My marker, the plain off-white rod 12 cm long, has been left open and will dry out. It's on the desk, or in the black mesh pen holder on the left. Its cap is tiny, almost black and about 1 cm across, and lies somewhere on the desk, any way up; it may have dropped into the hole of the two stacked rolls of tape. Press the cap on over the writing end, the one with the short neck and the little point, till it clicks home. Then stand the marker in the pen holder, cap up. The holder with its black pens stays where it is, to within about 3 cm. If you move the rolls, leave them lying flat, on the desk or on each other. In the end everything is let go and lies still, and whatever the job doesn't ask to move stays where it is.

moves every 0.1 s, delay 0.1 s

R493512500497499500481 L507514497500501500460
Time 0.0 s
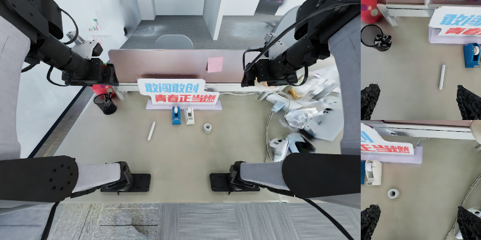C556 R565562334500588548600499502094 L428561333500586550600499501094

R486525499494499500481 L513528494500502500460
R475546498489498499490 L522548490501502500466
R468556497488499498500 L529554490505502501485
R467559498488500497500 L531557492508502501492
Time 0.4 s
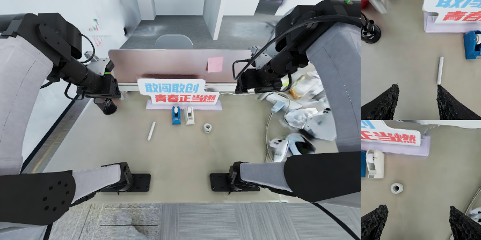C556 R559573334497592538600501507076 L434575328504590544600498497045

R469558499489501497500 L529557497510500501500
R471558502489502497500 L527556501511499501500
R470563503487502497500 L527557503511498501500
R473568502486502497500 L524558505511498500500
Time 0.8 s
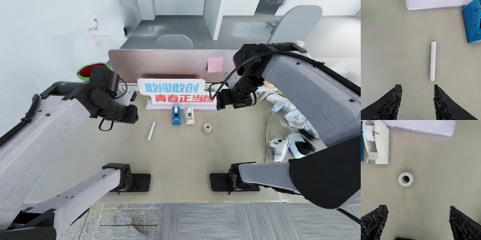C556 R546594331496598522599501512076 L446600321506590543599499489041

R477570500487502497500 L521559508512497499500
R484563499489502497500 L515553511512497499500
R488556499490501497500 L513545515512497498500
R492542500493501498500 L510529519513497498500
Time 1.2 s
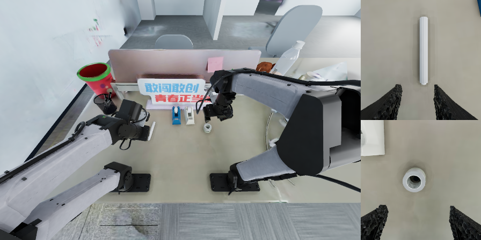C556 R538616330498600505599501514076 L452624316506590542599501485041

R494533499495501499500 L509520519512497498500
R496519498497501499500 L506507518510497498500
R497510496 L503498516509497498500
R498505495 L502492514508497498500
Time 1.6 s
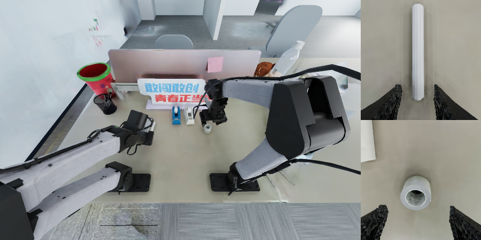C556 R536625331499600502599501513076 L454633317507588547599500485041

R500504493497500499500 L500495509505497499500
R500504492496500499500 L499497506504497500500
R500504491496500499500 L499497505503497500500
R501504491496500499500 L499498503
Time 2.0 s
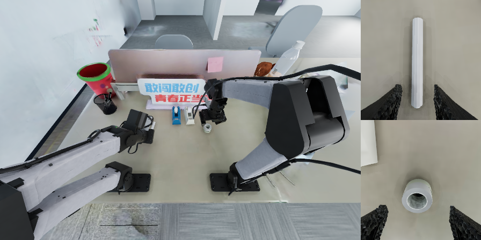C556 R536625332499600503599501513076 L455632320507586550599500486041

R501503492496500499500 L500499502
R501502494497500499500
R501501495
R501500496
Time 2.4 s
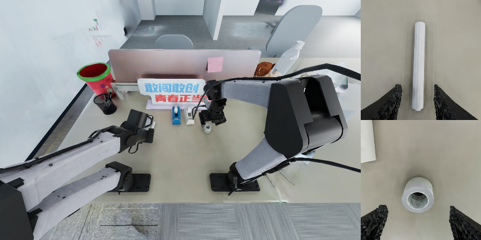C556 R536626331499600501599500513076 L455632321506585552599500488041

R501499496
R501499498
hold
hold
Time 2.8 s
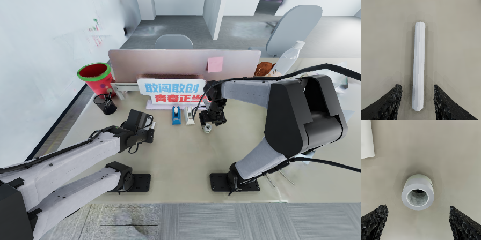C556 R536626330500600499599500513076 L455632321506585552599500488041

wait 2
R499506504
R498513507
R498513507
R498516508
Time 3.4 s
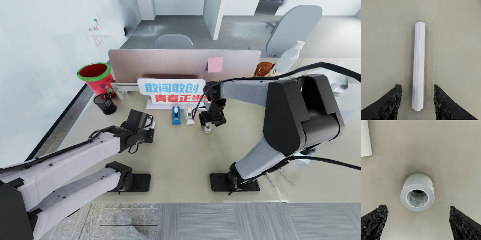C556 R536628329501600497599500513076 L455632321506585552599500488041

R498515508503500501500
R497515509503500501500
R497511509504500501500
R497509509504500501500
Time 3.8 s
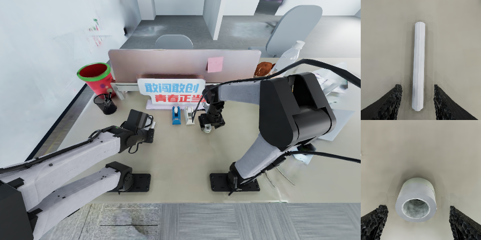C556 R536632329501600495599500513076 L455632321506585552599500488041

R497509509504500501500
R498510508504500501500
R498512507504500501500
R498512507503500501500
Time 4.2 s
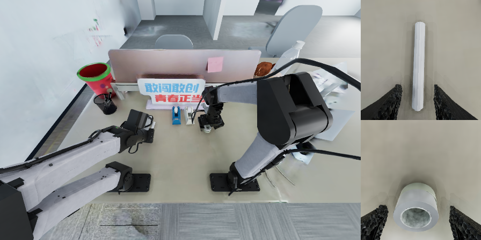C556 R536635329501600496599500513076 L455632321506585552599500488041

R497509509504500501500
R497505509504500501500
R498503508504500501500
R498502507503500501500
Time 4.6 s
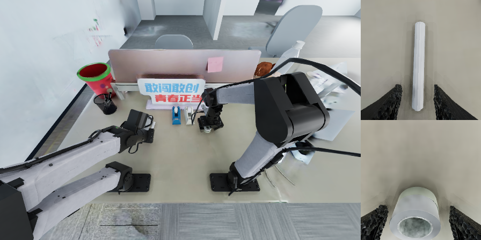C556 R536637329501600496599500514076 L455632321506585552599500488041

R498502507503500501500
R498502507503501501500
R498502506
R499502503
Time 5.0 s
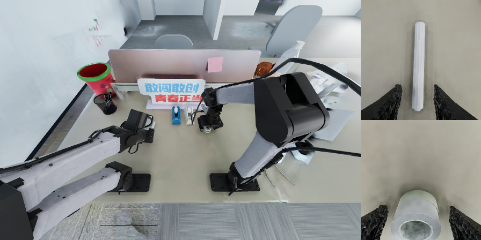C556 R536637330500600498599500513076 L455632321506585552599500488041

hold
hold
hold
hold
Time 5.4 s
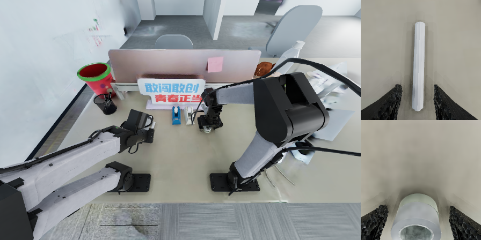C556 R536637331500600499599500513076 L455632321506585552599500488041

R500499500500500500465
R500499500500500500465
R500500500500500500482
hold
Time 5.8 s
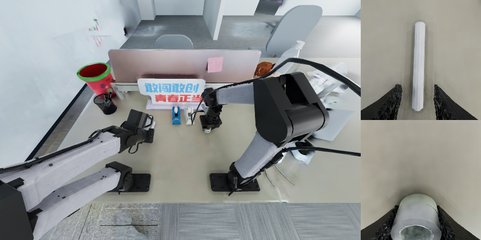C556 R536637331500600499599500513044 L455632321506585552599500488041

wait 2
R500488500500500500507
R500477500
R508470497
R516465496
R529470492
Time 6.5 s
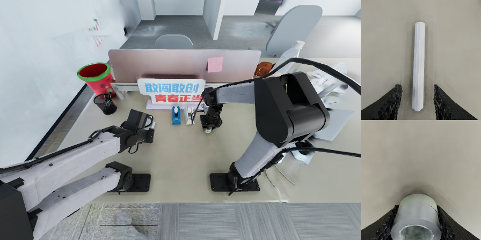C556 R536635330501600497599500512044 L455632321506585552599500488041

R539478489
R534487488
R532495483499495500500
R528497484499494500500
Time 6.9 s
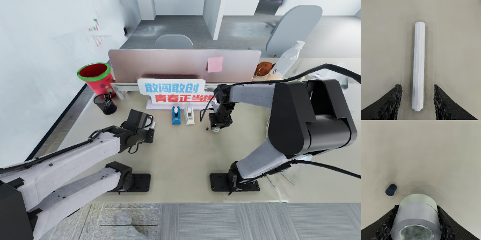C556 R547631328500600499600500509044 L455632321506585552599500488041

R527496486500495500500
R520493491501496500500
R512497495502495500500
R508501497502495500500
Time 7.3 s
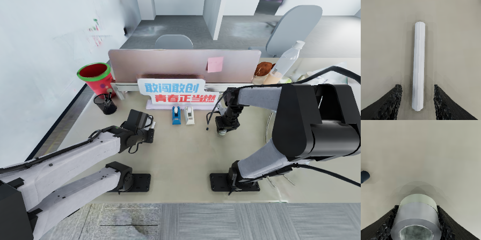C556 R554632325500600497600500510044 L455632321506585552599500488041

R508504497502497500500
R507501501504498500500
R505501504504498500500
R504502505504498500500
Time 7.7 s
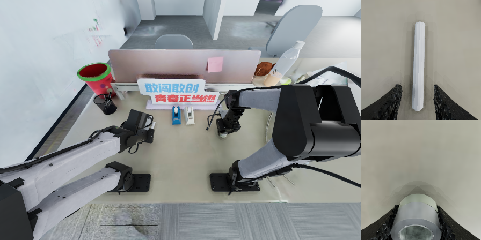C556 R556635322500600496599501512044 L455632321506585552599500488041

R503503505504498500500
R503505504503498500500
R503507503
R503505503
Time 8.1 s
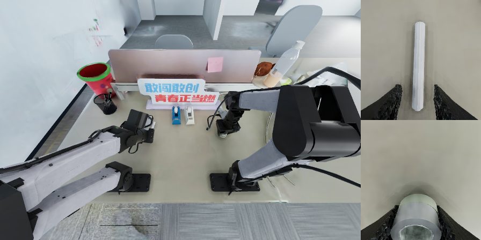C556 R556636323500600498599500512044 L455632321506585552599500488041

R503503502
R503500502
R503500502
R503499502
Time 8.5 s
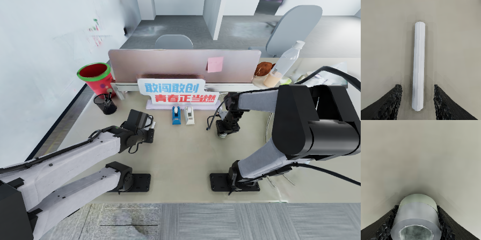C556 R556637323500600498599500513044 L455632321506585552599500488041

R503499501
R502499501
hold
hold
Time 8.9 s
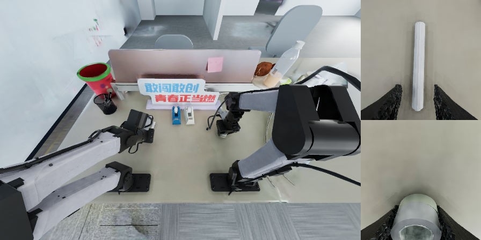C556 R556637323500600499599500513044 L455632321506585552599500488041

hold
R501499501500501500527
R500499501500501500527
R500499501500500500514
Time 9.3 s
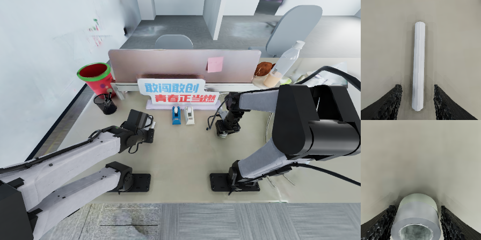C556 R557637323500600499599500514063 L455632321506585552599500488041

hold
R500481500
R500464500
R492453503
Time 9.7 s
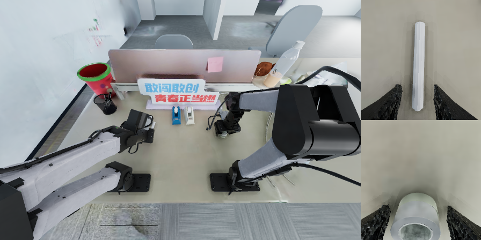C556 R557636323500600498599500514070 L455632321506585552599500488041

R484448506
R471465503
R461481501497501500500
R461492500496503500500
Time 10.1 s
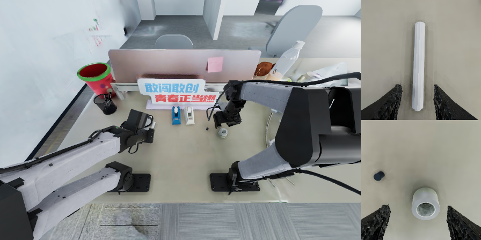C556 R551624328500600502599500516070 L455632321506585552599500488041

R465499503497505499465
R471503505497506499465
R475505505498505499482
R481502507500505500500
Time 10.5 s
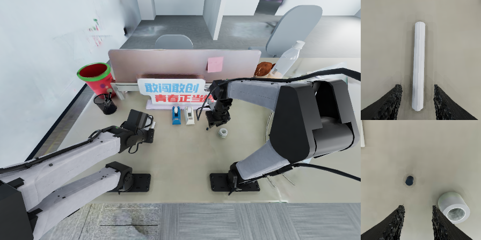C556 R540625328500600499599500517036 L455632321506585552599500488041

R488504507501504500500
R492506508502503500500
R494508508502502500500
R495509506
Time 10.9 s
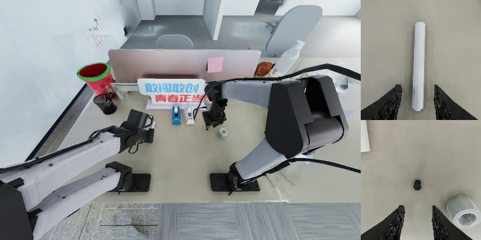C556 R537627329500600498599500514036 L455632321506585552599500488041

R496510503
R496512501
R497513499
R497512498
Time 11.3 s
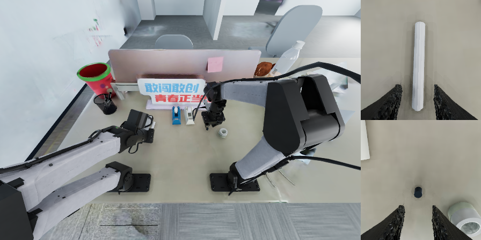C556 R537629330500600499599500514036 L455632321506585552599500488041

R497508499
R497506499
R497505498
R497504498
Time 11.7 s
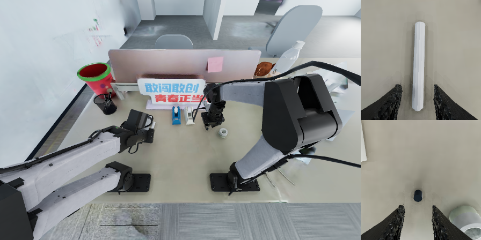C556 R537630331500600500599500514036 L455632321506585552599500488041

R497504497
R497504497
R498504497
R499503498
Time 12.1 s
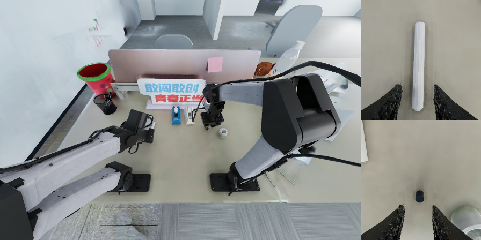C556 R536631330500600499599500514036 L455632321506585552599500488041

hold
hold
hold
hold
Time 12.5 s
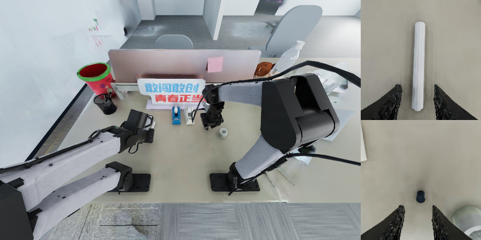C556 R536632330500600499599500513036 L455632321506585552599500488041

L501499507
L502498512
L502496517
L504489523504501499500
L506483528507501498500
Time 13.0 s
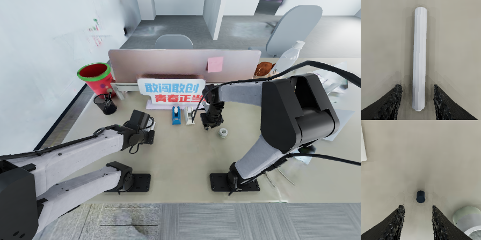C556 R536632330500600499599500513036 L454636319504589546599502488041

L506482529508501497500
L506484528507500497500
L505485526507500498500
L505485526507500498500
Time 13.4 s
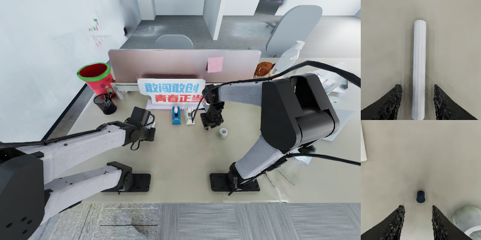C556 R536632330500600499599500513036 L455635323504588546599502487041

L505485523507500498500
L504485520507500497500
L503486518507500497500
L503486517507500498500
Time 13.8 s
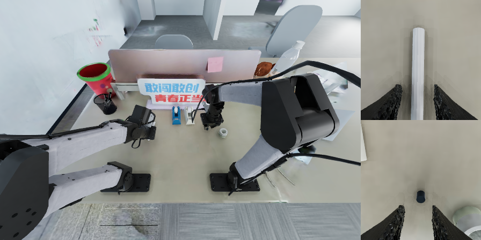C556 R536632330500600499599500513036 L455634325504588547599502487041

L503486517506500498500
L503486516506500498500
L503488515506500498500
L502493509504500498500
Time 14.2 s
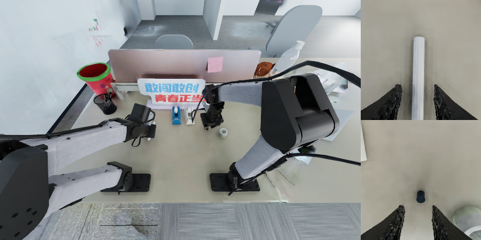C556 R536632330500600499599500513036 L456632327505587550599502487041

L501497504
L500499502
hold
hold
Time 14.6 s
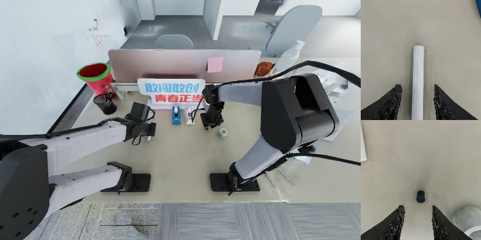C556 R536632330500600499599500513036 L456631329506585552599501487041

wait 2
R501500501507501501500 L499501493
R501501503513500502500 L498502487
R501499505520500503500 L497503481
R499490515525500504500 L496507475
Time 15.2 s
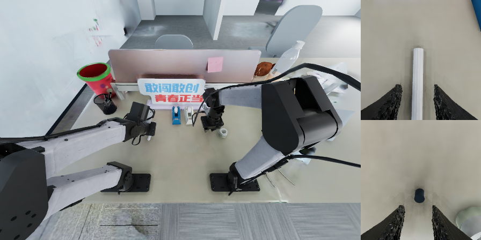C556 R537635327500600500599500514036 L456630329507584554599500487041

R497487521523501503500 L494513474495500502500
R497490522521501503500 L494519474494499502500
R498494521520501502500 L495522476493499503500
R500494516517501502500 L495522477493499502500
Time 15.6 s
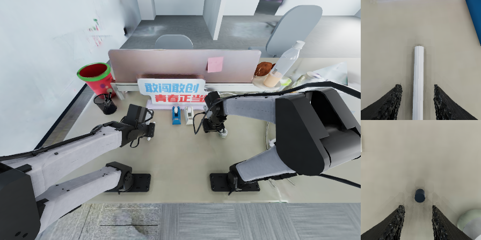C556 R536636327497599515599501515036 L456629327508582556599500487041

R499493517515502502500 L496519482495499502500
R498492519512502502500 L496518485496499501500
R498495517510502501500 L497518487496499501500
R498496515509501501500 L498516490497499501500
